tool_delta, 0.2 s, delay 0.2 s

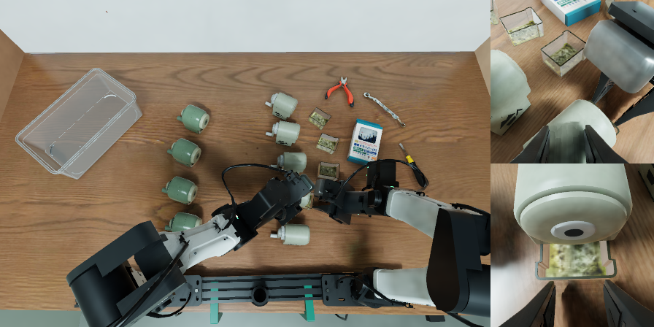R 193 774 171, -68 71 18, 27 1 96, 33. L 124 705 184, 67 58 47, 58 0 -82, 24. Camera 795, -1 94 35, 100 1 0

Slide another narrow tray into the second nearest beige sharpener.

R511499509500500501499 L470500502500490500501
